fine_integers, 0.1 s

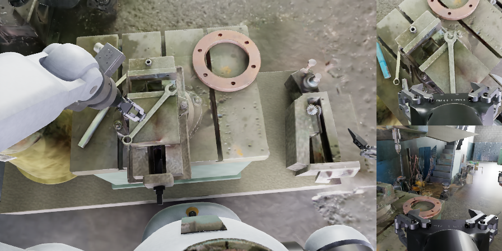R 307 -461 278, 90 36 -26, 38 -92 3, 102. L 403 154 259, 19 -17 -97, -67 -74 0, 101. Camera 99 22 965, 32 -3 -95, -8 -100 0
30709,-46081,27832,-22912,-4766,-17590,10180,40266,15407,25874,28215,-10936,3665,10078

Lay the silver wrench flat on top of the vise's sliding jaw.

done
